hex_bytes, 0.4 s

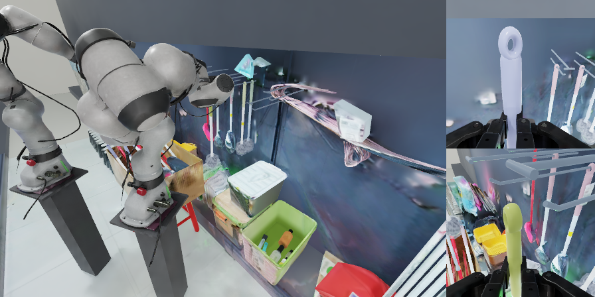R -67 323 1050, -21 48 85, 97 0 24, 16. L -420 162 1293, 72 30 62, 65 0 -76, 12. Camera 1408, 0 50 87, 100 0 0

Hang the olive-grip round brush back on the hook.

8017FC7FD800800800FFF801800804800800800FE8
